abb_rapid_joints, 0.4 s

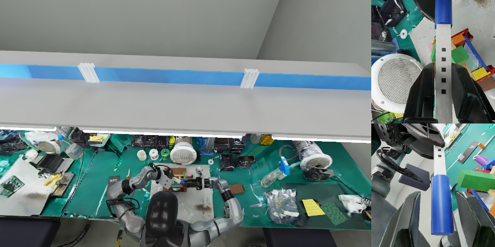R joints -56 -73 36 0 101 48 63, 235 -61 231, -7 100 -6, 60 -1 -80, 34. L joints -92 66 -44 -29 -30 37 -65, 256 12 246, 18 -64 -74, -75 40 -53, 15. Camera -48 -66 1090, 64 3 -76, 7 -100 2
T_ROB_R: MoveAbsJ [-55.8,-73.3,36.4,0.4,100.6,47.8,62.6], vmax, fine, tool0;
T_ROB_R: g_MoveTo 33.6;
T_ROB_L: MoveAbsJ [-91.6,65.7,-43.9,-29.3,-30.0,36.8,-65.3], vmax, fine, tool0;
T_ROB_L: g_MoveTo 14.8;

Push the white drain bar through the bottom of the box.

T_ROB_R: MoveAbsJ [-56.9,-74.6,36.1,-1.1,99.1,48.3,61.5], vmax, fine, tool0;
T_ROB_R: g_MoveTo 34.2;
T_ROB_L: MoveAbsJ [-91.6,65.8,-43.7,-29.5,-30.0,36.7,-64.6], vmax, fine, tool0;
T_ROB_L: g_MoveTo 0.0;
